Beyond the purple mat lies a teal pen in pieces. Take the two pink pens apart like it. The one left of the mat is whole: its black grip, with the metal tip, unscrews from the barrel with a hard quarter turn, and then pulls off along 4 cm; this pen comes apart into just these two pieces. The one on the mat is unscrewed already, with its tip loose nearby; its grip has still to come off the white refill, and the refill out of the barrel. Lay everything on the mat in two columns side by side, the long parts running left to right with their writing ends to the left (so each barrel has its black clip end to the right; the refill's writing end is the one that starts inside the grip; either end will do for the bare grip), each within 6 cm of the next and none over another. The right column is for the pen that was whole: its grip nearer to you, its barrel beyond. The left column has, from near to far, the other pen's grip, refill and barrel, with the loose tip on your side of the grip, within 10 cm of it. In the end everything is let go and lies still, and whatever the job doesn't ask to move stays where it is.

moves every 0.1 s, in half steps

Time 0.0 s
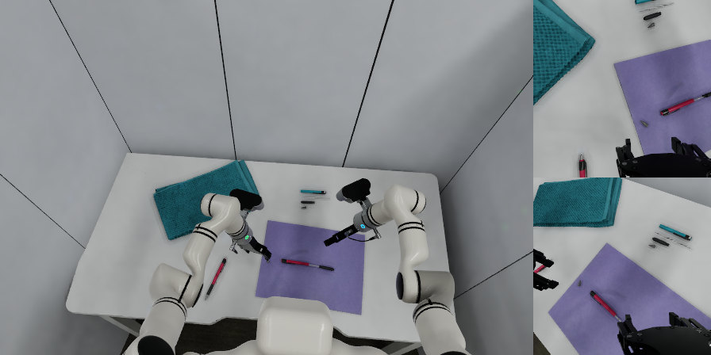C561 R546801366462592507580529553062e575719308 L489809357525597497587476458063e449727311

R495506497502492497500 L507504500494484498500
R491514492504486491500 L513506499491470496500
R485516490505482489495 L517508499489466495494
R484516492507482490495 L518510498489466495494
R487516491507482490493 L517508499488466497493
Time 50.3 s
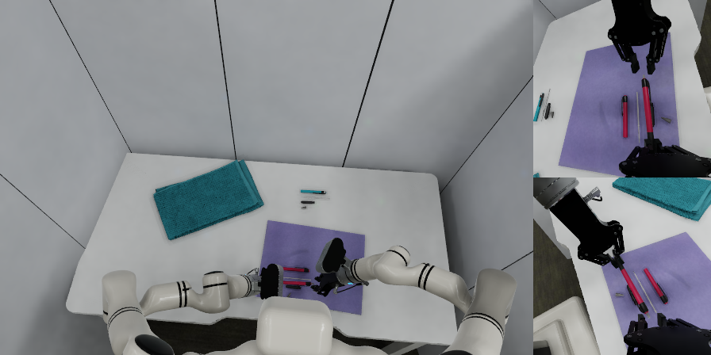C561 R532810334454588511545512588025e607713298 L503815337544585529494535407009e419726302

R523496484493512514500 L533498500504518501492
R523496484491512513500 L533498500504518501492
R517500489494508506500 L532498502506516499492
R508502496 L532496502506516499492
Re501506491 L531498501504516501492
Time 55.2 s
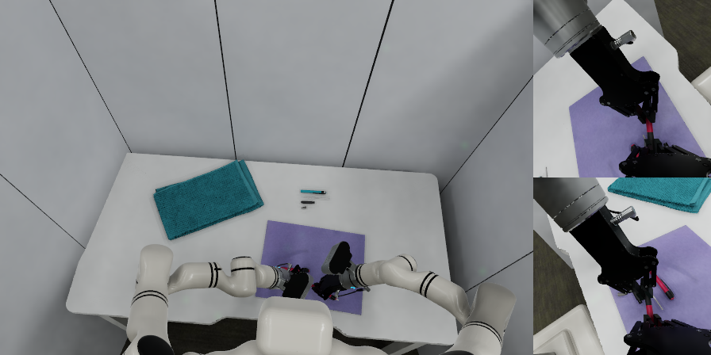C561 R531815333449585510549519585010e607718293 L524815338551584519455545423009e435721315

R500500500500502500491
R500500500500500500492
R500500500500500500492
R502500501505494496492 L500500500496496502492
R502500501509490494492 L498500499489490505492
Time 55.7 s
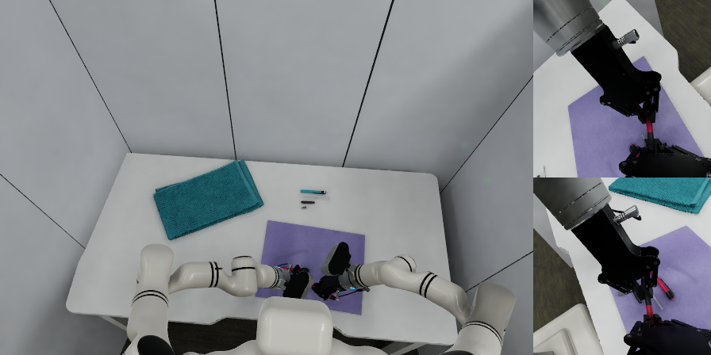C561 R531815333450586511547517587010e607718293 L524815337550585518456543421009e436721315

R504500505517480492492 L498500499483480508492
R503500507523472491492 L499500497479474510492
R504500505523470491492 L501500496479472510492
R503500507523470491492 L501500496480472508492e524506499
R503500507522470493492 L499500494479470506492e521506497
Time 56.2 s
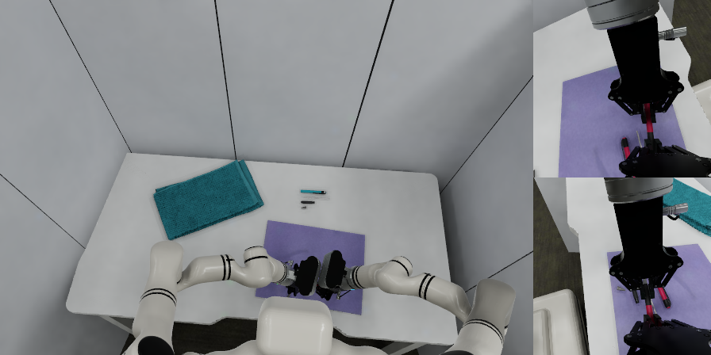C561 R531815335453587516525496597010e607717294 L523815337540591513476524406009e442720317

R502500504521468494492 L500502493479470506492
R503500507521470497492 L502500494481470504492
R503500507520470499492 L500500493480470501492
R501500506520470499492 L500500493478470500492
R501500506522470500492e505506489 L502500494478470500492
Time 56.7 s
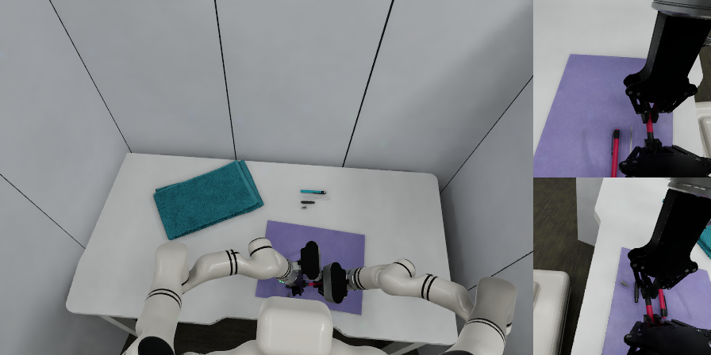C561 R532815336450584518495476597010e608716294 L523815335535593506504505400009e446721316

R500500507522472503492e507510483 L502500494478472500492
R499500504519474503492 L501502491478472497492
R499500504521474504492 L501502491476472496492
R499500504522474507492 L501502491474472495492
R496502502522478510492 L501502491474474492492
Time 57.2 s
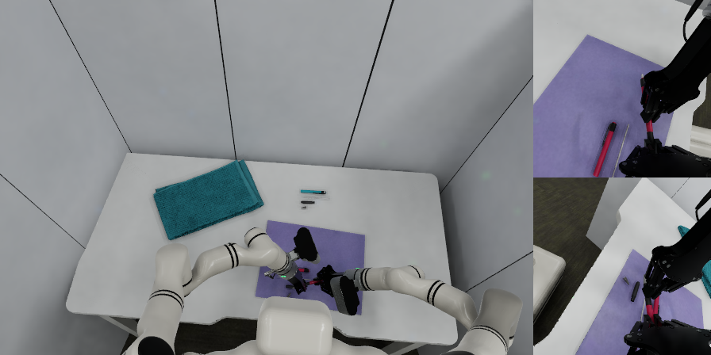C561 R532815338441578521471455584010e609719288 L524814335538592496529484406009e447722316

R496502499524480511492 L501502488472474491492
R495502497523482513492 L500504486469476489492
R493504496522482514492 L502504487468478486492
R493504496517488514492 L499504487473482490492e506500499
R491504492511492512492 L499504487481488492492e508496503
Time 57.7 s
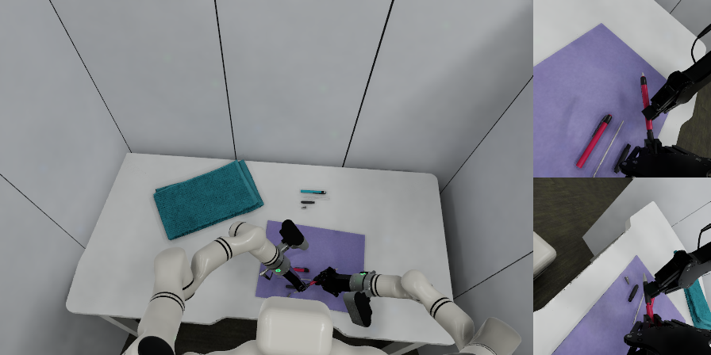C561 R532815339430567526462435566010e606727278 L524815333549585483542460419009e447724314

R497500501504498508492 L499498494491494496492
R502498504 L493498496
R509498508 L492498494
R512500511 L490500493
R512500511 L490500493
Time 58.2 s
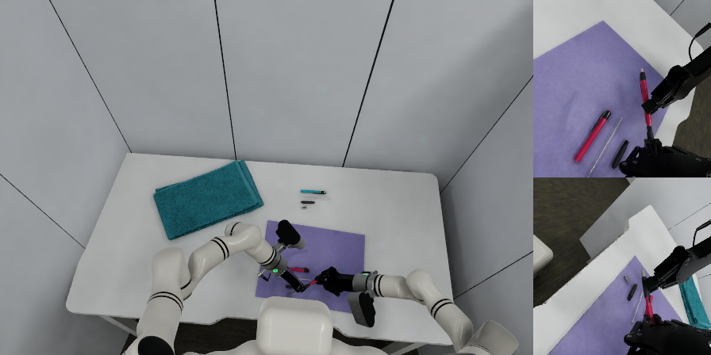C561 R533815339428565526464434566009e605729277 L523815332550585482543457421009e446723314

R509500508 L492500494
R509500508 L493500496
R509500508 L493500496
R509498508 L493500496
R509498508 L493500496
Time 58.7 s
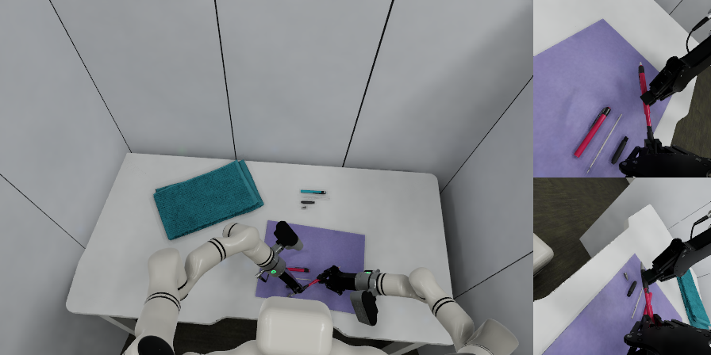C561 R535815340428565526464434566009e605728278 L521815331550584482543457421009e444724314

R509500508 L493500496
R507500507 L492500497
R506500506 L494502498
R504498505 L494502498
R505500503 L492502497e493492507
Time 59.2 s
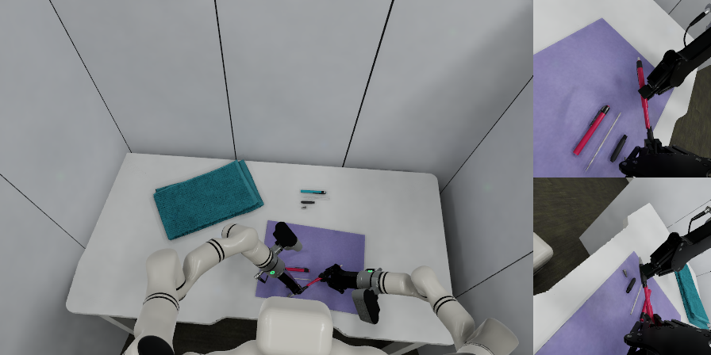C561 R536815341428565526464434566009e605728278 L521815330550584481543457421009e443724314

R505500503 L491502499e493492507
R507500504 L494498506
R507500504 L495498504
R507500504 L494500501
R507500504 L493502500
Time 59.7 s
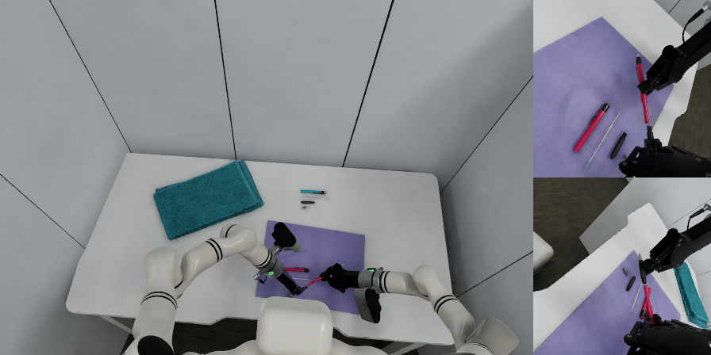C561 R537815342428565526464434566009e605728279 L520814330551584482543457421009e442723314

R507500504 L491502499
R508500503 L491502499
R505500503 L492502502
R503500502 L496502502
L496502502
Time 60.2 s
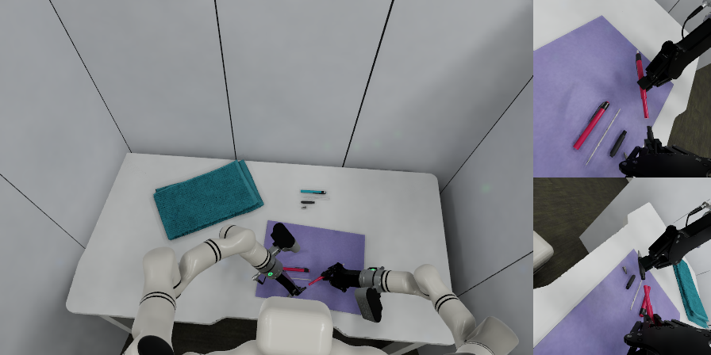C561 R538815342428565526464434566009e605728279 L519814329551584482543457421009e441723314

L496502502
L496502502
hold
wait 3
R507506500489510498492 L509502501507506500492
R512510501477518494492 L518506502513512502492
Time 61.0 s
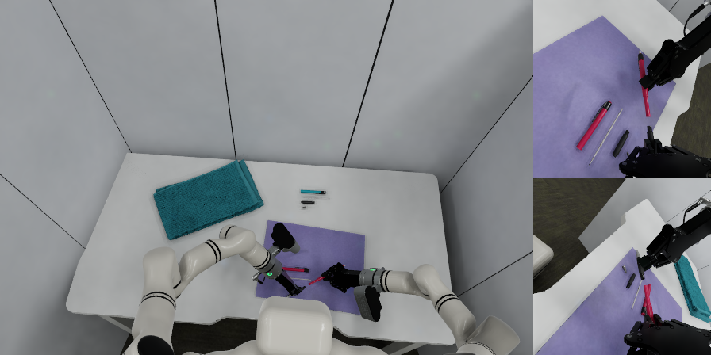C561 R538816342430567526467439572009e605727280 L519815330549585483542460419009e441723314

R515510503476518493492 L526504501516514501492
R516506508478518493492 L530504498516514498492
R517510504477520492492 L529504500516514498492
R516508506476520493492 L527504499516514501492
R514508507476518493492 L530504498516514501492
